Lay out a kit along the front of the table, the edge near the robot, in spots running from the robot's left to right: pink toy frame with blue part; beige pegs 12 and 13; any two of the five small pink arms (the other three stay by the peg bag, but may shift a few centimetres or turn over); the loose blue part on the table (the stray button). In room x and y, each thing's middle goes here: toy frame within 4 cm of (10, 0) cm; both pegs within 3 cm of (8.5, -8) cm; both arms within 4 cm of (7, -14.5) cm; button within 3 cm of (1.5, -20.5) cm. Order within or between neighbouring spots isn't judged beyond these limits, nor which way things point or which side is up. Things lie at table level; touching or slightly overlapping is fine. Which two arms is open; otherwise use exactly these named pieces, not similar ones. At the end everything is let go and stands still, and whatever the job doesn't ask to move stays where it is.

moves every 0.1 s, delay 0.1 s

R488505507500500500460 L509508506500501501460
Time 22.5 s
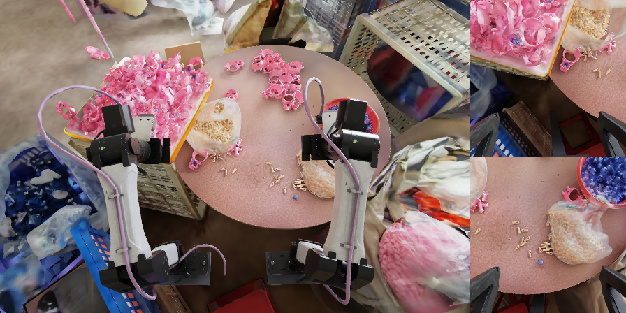C562 R559670344501588548600499500090 L437670343502587549600499497090

R476511514500500500460 L518515513501503502460
R476511515500500500460 L518515513501502502479
R476513519500502501469 L514512514503501502500
R477513521501505500479 L510509516505499502500
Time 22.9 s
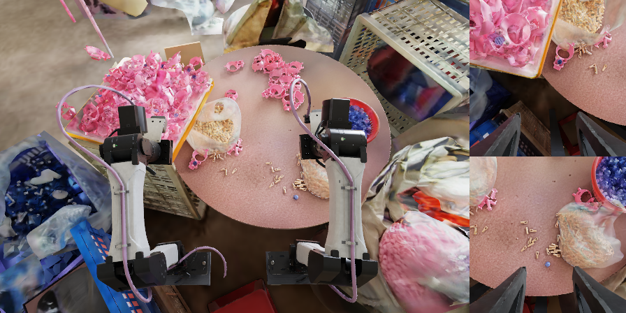C562 R551673347498588547600499504026 L443675345504588547600500491050

R471516524501504500494 L512513517504499503500
R477513519501504500500 L510508514504499502500
R480513520501505500500 L508509514505499502500
R478514521502506500500 L507512515504499502500
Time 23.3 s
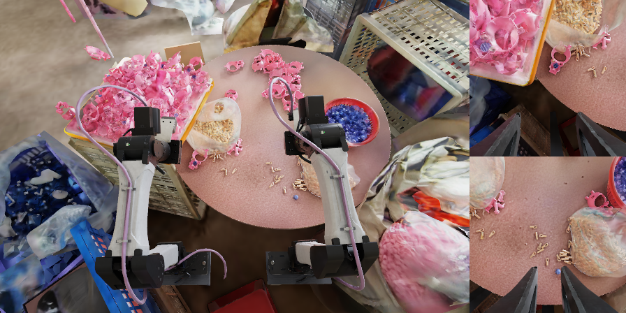C562 R542678353498589546600499505020 L447680348504588548599501490050

R470517524502504500500 L510517515504500502500
R477514519501504500500 L509511514504500502500
R479514520502505500500 L507512515504500502500
R478516521502505500500 L507514516504500502500
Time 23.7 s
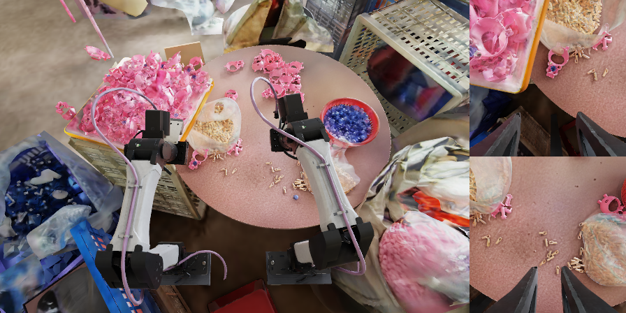C562 R534683359499589545600499505020 L450686351503587549599503488050

R471519523502504500500 L509521516503501502500
R478517518501504500500 L507516513503500502500
R479518518502504500500 L505516514503500502500
R478518519502504500500 L505516515504500502500
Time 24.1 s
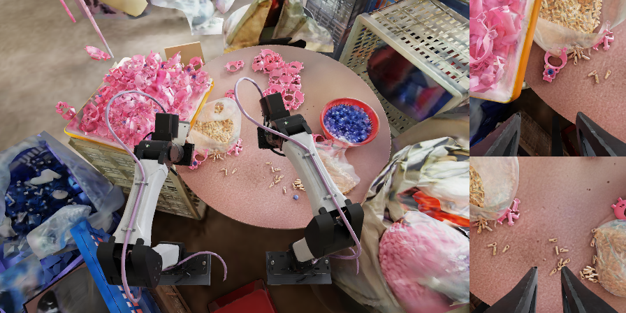C562 R525689364499589545600499505020 L453692353503587549599505485050

R471523522502503500500 L506522516504501502500
R478519518501503500500 L505518513503501502500
R479519519502503501500 L504516513504501502500
R479518520504504501500 L504516514505501502500
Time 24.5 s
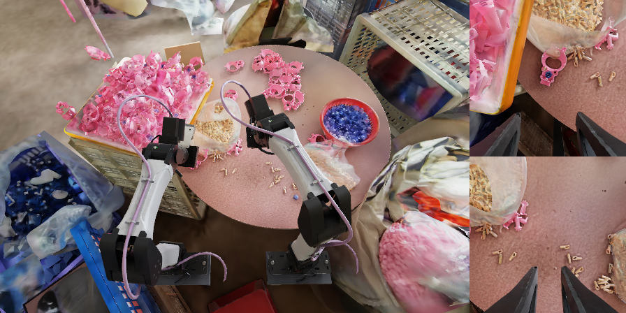C562 R517697369498590543600499505020 L455699356503587549598507483050

R473523522503503501500 L504522514504502502500
R478520517502503500500 L503518512503501502500
R480522517502503500500 L502517513503502502500
R480522518504503500500 L502518513504502503500
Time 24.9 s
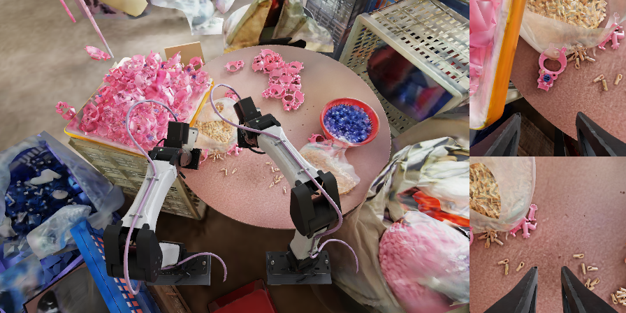C562 R510705373498591542600500505020 L456706357502587550598507482050

R476527520504502501500 L502523513504503503500
R481523516503502500500 L502518510503503503500
R484527514502502500500 L501517512504503503500
R486530513502503500500 L501517513505503503500
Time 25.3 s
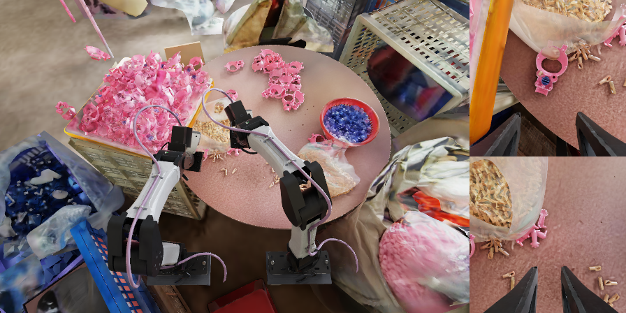C562 R504713378498590543600500505020 L456713359502587550598509480050

R484537513502502500500 L500524512504504503500
R487532510 L500519510503503503500
R490530508 L499517510504503503500
R493524508503502500500 L498514511505503503500
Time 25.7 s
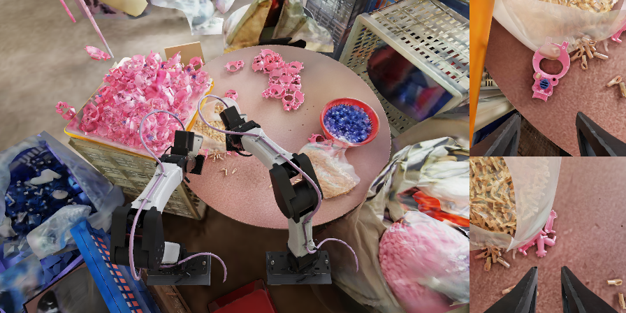C562 R500723380498590543600500505020 L456721360502586550597511477050

R494524507502502500500 L497517510504503503500
R494524505 L497516509503503503500
R495522504 L498512509503503502500
R497518502 L497509508504502502500
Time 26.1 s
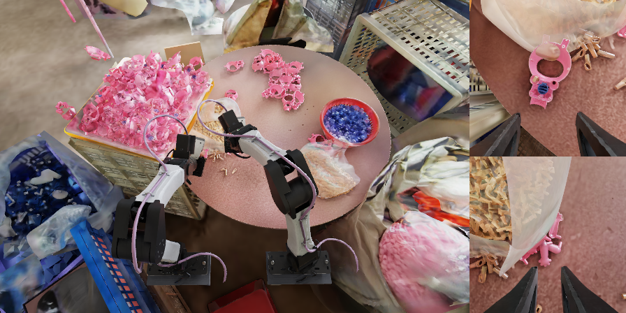C562 R499729382497590544600501505020 L456726361502586551596513474050

R498516501 L496508507503502502500
R499515501 L496509506503502502500
R499515501 L496509506502502502500
R499515500 L496510505502502502500
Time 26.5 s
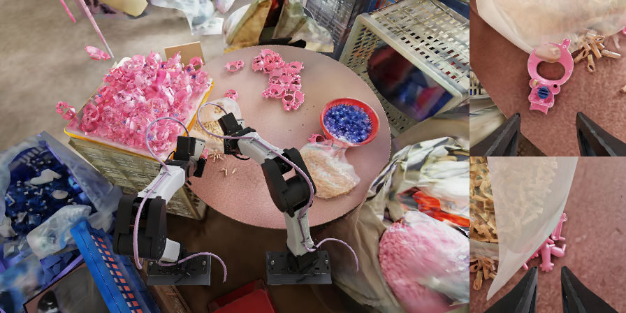C562 R498732382497590544600501505020 L456729362502585552595514473050

R499515500 L496509505
R500512499 L496506504
R500509499 L497503504
R500507499 L497501504
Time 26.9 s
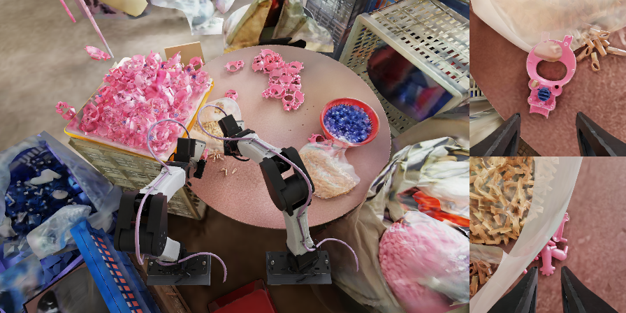C562 R498734382497590544600501505020 L455731363502585553595516472050

R500506499 L498501503
R500507498 L498502502
R500506498 L498502502
R501506498 L498502502
R501507498 L498502501
R501507498 L498502501
R501507498 L498502501
R501507498 L498502501
R501507498 L498502501
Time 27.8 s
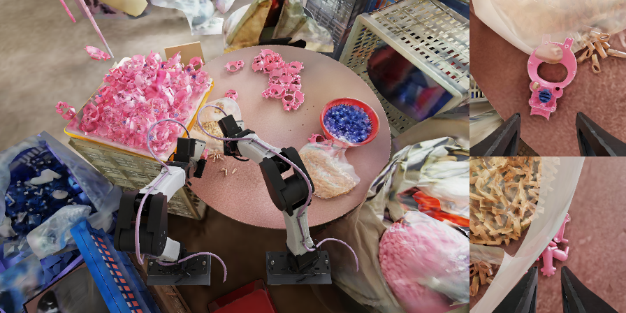C562 R498734383497589545600501505020 L455731363502584554595516472050

R501506498 L498502501
R501505499 L498502501
R501505499
R501505499
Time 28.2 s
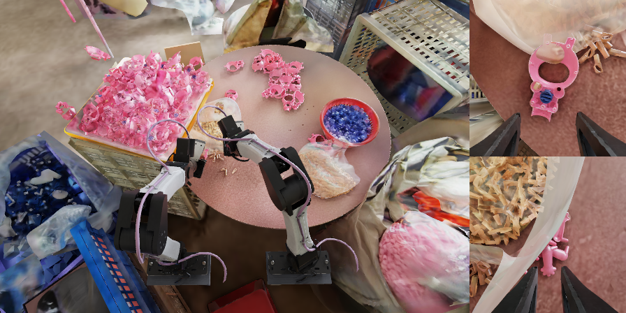C562 R498735382497589545600501505020 L455731364502584554595516472050

R501504499
R501504499
R501505499
R501505499
R501504499
R501505499
R501504499
R501504499
R501504499
R500510500503501499500 L496507502
R498515501505501499500 L493513504
R497517501506501500500 L492517505
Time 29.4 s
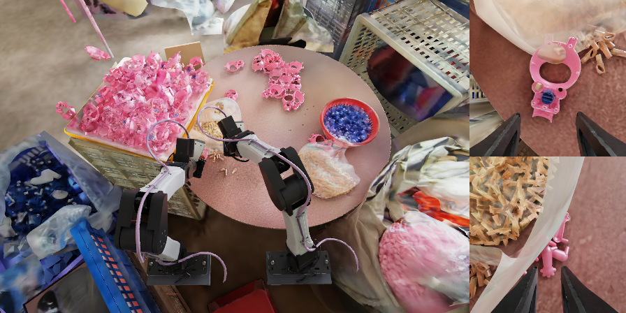C562 R498737382498589546600500504020 L453733364501585553595517473050

R497513504508501500500 L497514505
R497508507509501501500 L502509506
R498505508509501501500 L504506506503502499500
R498503508508501501500 L504506505502502498500
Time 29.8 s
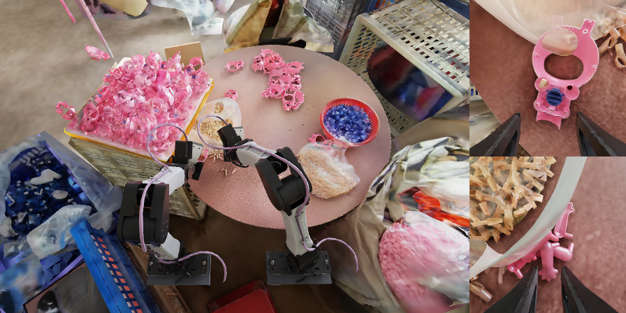C562 R498741381498586550600500504020 L452738364500585553595517473050

R498504507506501501500 L504506505
R498505505504500500500 L504506506
R498506504 L504506506
R499505503 L504503505
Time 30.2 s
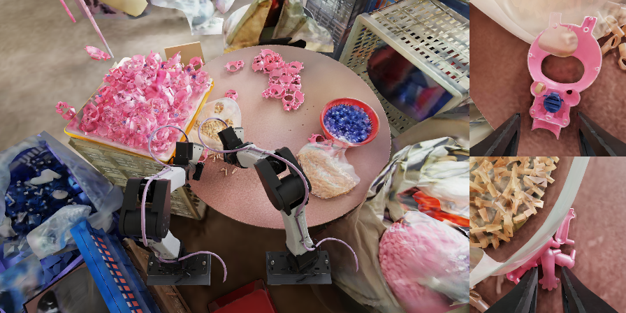C562 R497743383497584554600501504020 L452741365501585552595517472050

R499503502 L503500504
L503498503
L503498502
L503499501
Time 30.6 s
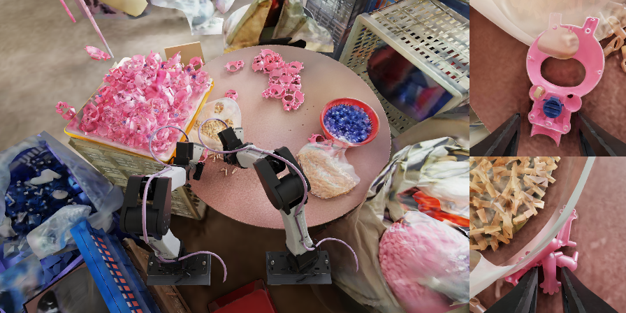C562 R497743383497584554600501504020 L452742366501585553595517472050

L503499501
L503499501
L502499501
L502499501
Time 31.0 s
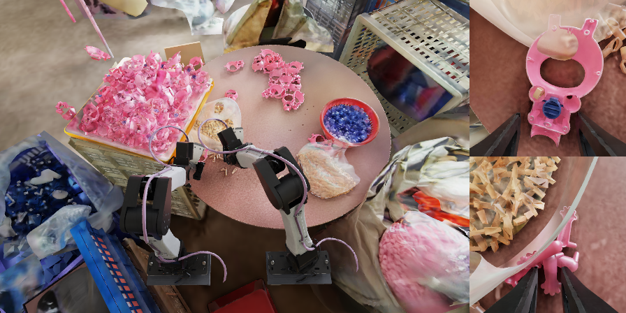C562 R497743383498584555600500504020 L452742366501585553595516472050

L502499501
L502499501
L502499501
L502499501
hold
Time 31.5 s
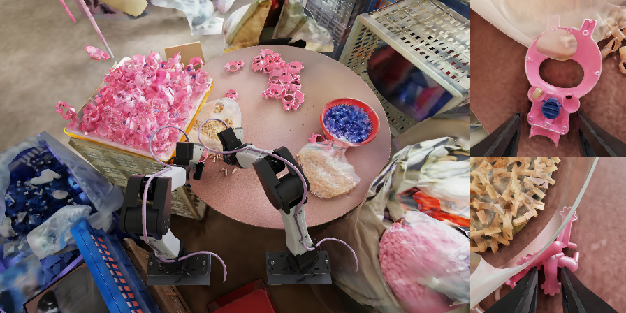C562 R497743383498584555600500504020 L453742366502585553595516472050

hold
hold
R501501499500500500486 L501499501501500500476
R501500499500500500486 L501499501501500500476
R500500499500500500495 L501499501501500500487
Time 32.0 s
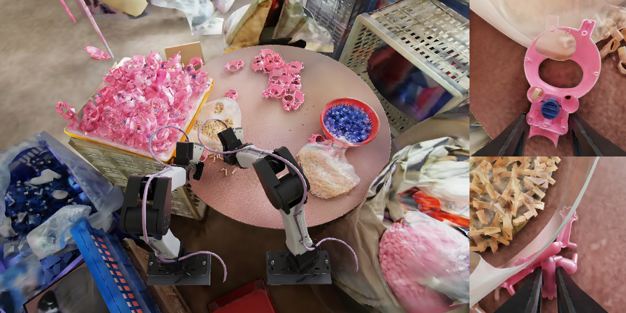C562 R497743384498583555600500504010 L453741366502585553595516472035

L500499500500500500491
L500500500500500501491
R500501498 L500500500500500500492
R502493495 L501494496
R503485491 L502487492
R506472483 L505477482
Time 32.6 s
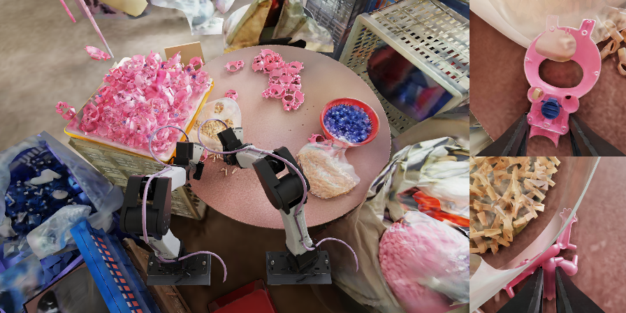C562 R497743384498583556600500504010 L453741366502585553595516472035

R508460476 L507467475
R506461483 L506474478
R502468493 L502488484
R502483497 L498502488496497501490
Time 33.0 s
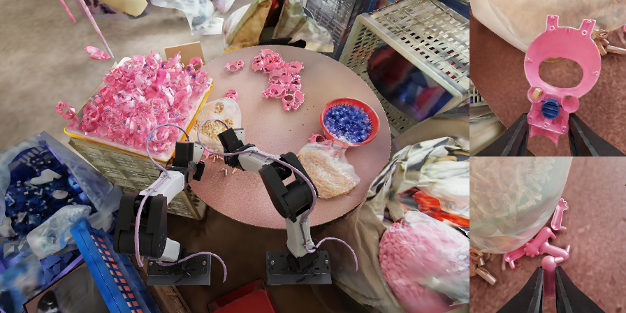C562 R498735378498583555600499505010 L455732362504582557594516470035

R503491497 L497505490496497501490
R502491498 L497503492498497501490
R501490499 L497502493498497501490
R501490500 L498501494498497501490
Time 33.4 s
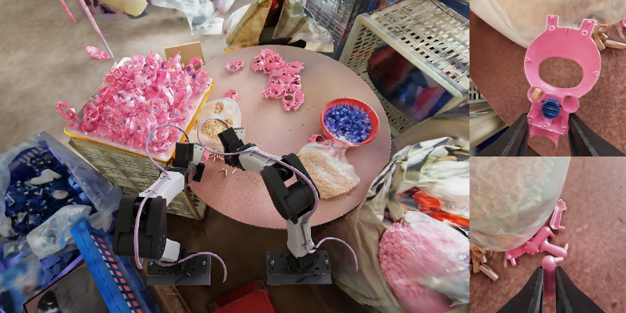C562 R499736378498584554600499505010 L455733360504584554594515470035

R501490500 L498500496
R501490500 L498500496
R501490500 L498499497
R501489500 L498499497
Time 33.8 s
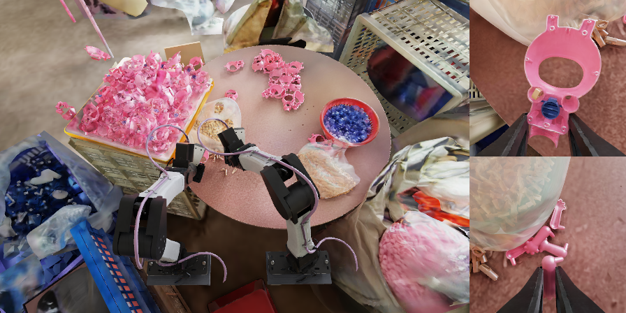C562 R499736378498584554600499505010 L455733360504584554594515470035

R501489500 L498499497
R501490500 L498499497
R501489500 L498499497
R501489500 L498499498
R501489500 L498498499
R501489500 L499498500
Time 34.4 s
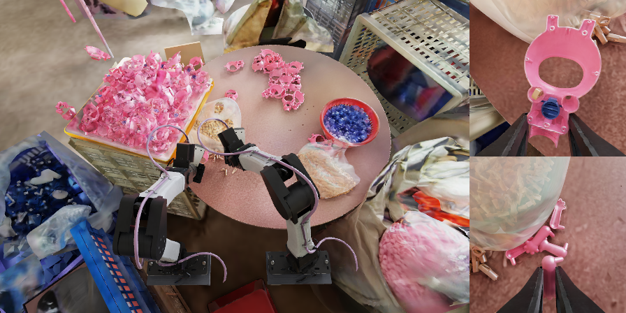C562 R499736378498584554600499505010 L455733359502585553595515472035

R501489500 L499497500
R501489501 L499497500
R500489501 L500497501
R500492502 L500497501
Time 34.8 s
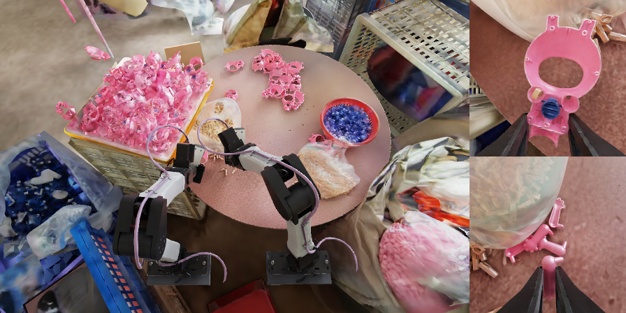C562 R499734377498584554600499505010 L455734359502585553595515472035

R500495502 L500497501
R500496502 L500497501
R500496502 L500497501
R500495502 L500497501
R507494489500497501500 L508495489501495500490
R515492476500493501500 L516493477501490499490
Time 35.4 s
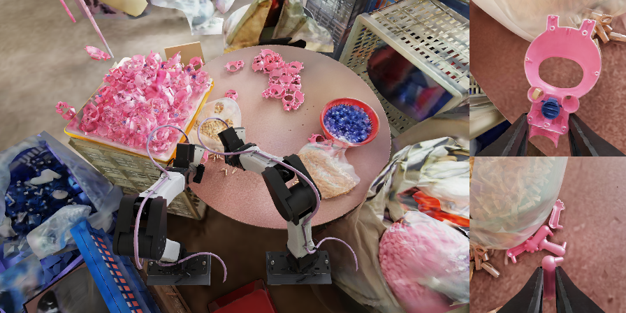C562 R499734377498584554600499505010 L455733359501585553595516473035

R520492465500489501500 L520495467501486499490
R519492465500487502500 L517499464499482499490
R511494479501489502500 L506503473498482500490
R510499479501488502500 L504506473498481500490
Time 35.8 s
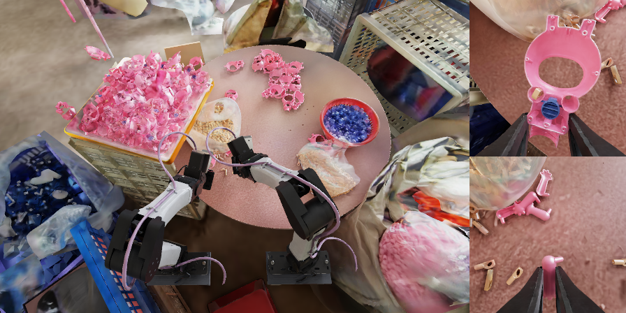C562 R507731363494585552599499513010 L465730349498583555597515481035

R511502475501487502500 L506508470498480500490
R511504477500488501500 L504508473498483501490
R511505478501488501500 L505510472499482500490
R510509478501487502500 L503513472499480501490
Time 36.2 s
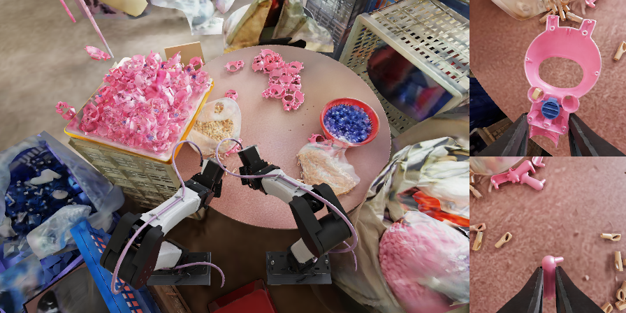C562 R511732355489585551598499522010 L470731342492584553599513494035

R509512479500488501500 L501513475499483501490
R506518484500487502500 L500522478499482501490
R501523489501485502500 L497532479498479502490
R500525493502488502500 L494534483498483503490
